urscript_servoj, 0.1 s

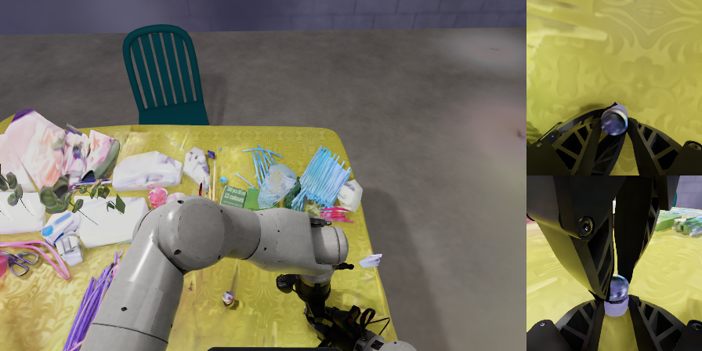R joints -109 -74 87 -100 1 4 38, 382 -86 6, 65 68 -35, 72 -69 0, 22. L joints -12 -101 47 -71 85 -48 22, 386 -85 40, 0 1 -100, 99 12 0, 25. Camera -37 -5 918, 70 4 -71, 3 -100 -3
servoj([-1.9022, -1.2896, 1.5126, -1.7470, 0.0094, 0.0691, 0.6714]) # right
rq_move(186) # right
servoj([-0.2069, -1.7624, 0.8240, -1.2405, 1.4797, -0.8296, 0.3763]) # left
rq_move(179) # left

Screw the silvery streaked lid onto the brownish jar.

rq_move(255) # right
servoj([-0.2004, -1.7623, 0.8266, -1.2383, 1.4799, -0.8239, 0.3716]) # left
rq_move(255) # left
